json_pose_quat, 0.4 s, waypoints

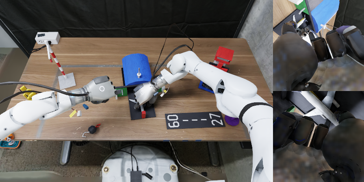R 457 -2 18, 22 9 -97, 11 -99 -6, 12, tips -75 -152 220, -74 -171 221, -38 -138 130, -17 -140 127, 0 -150 119. L 433 138 189, 55 -2 -84, 48 -81 34, 38, tips -58 147 220, -58 195 221, -22 148 125, -2 150 121, 15 159 110. Camera 22 35 869, 53 -1 -85, -2 -100 0
{"right": {"position": [0.457, -0.002, 0.018], "rotation": [0.037, -0.992, -0.053, -0.113], "gripper": 0.012, "thumb": [-0.075, -0.152, 0.220], "index": [-0.074, -0.171, 0.221], "middle": [-0.038, -0.138, 0.130], "ring": [-0.017, -0.140, 0.127], "little": [0.000, -0.150, 0.119]}, "left": {"position": [0.433, 0.138, 0.189], "rotation": [0.098, 0.912, 0.293, 0.269], "gripper": 0.038, "thumb": [-0.058, 0.147, 0.220], "index": [-0.058, 0.195, 0.221], "middle": [-0.022, 0.148, 0.125], "ring": [-0.002, 0.150, 0.121], "little": [0.015, 0.159, 0.110]}}

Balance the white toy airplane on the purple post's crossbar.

{"right": {"position": [0.461, -0.011, 0.031], "rotation": [0.040, -0.990, -0.073, -0.115], "gripper": 0.000}, "left": {"position": [0.418, 0.119, 0.164], "rotation": [0.100, 0.905, 0.306, 0.276], "gripper": 0.047, "thumb": [-0.059, 0.145, 0.220], "index": [-0.059, 0.197, 0.221]}}
